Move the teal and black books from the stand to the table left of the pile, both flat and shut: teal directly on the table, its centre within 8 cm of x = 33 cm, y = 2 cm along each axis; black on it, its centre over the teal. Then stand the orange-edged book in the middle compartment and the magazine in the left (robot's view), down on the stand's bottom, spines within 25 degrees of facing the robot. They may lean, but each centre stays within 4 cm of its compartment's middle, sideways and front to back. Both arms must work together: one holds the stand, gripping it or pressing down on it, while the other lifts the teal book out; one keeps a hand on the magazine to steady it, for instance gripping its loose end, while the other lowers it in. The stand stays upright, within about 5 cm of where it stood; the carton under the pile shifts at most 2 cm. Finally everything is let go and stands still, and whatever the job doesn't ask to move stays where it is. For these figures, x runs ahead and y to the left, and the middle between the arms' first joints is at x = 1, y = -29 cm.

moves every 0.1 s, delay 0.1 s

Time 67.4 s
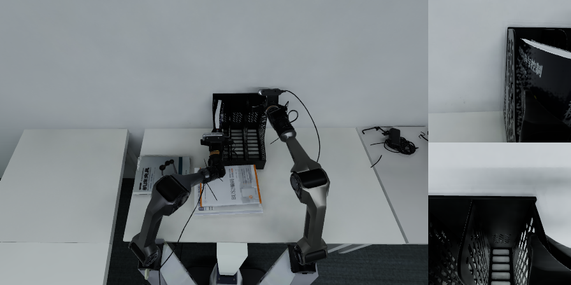C556 R559699436506558582600495496004 L493708412497497600600497503018

L511451486502500501490
L512435481505500500490
L508421474508502499490
L502427480511501498490
L495419477513500498490
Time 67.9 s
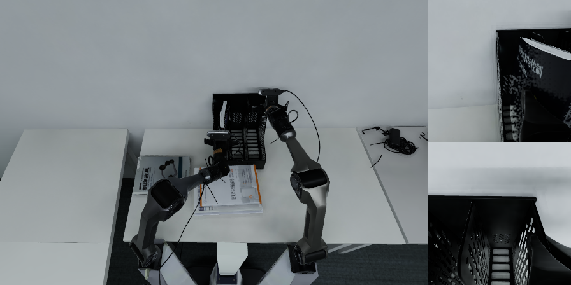C556 R559699436506558582600495496004 L499701407501505600600500499018

L490424471512501498490
L488428464511502499490
L489441469510502498490
L491453478509501498490
L491463485509500498490
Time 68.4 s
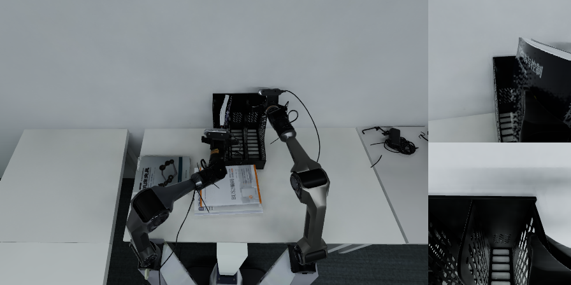C556 R559699436506558582600495496004 L498684397506501600600499494018

L491466487508499498490
L491465487508499498490
L492463489509499498490
L492464491509498497490
L492466494509498497490
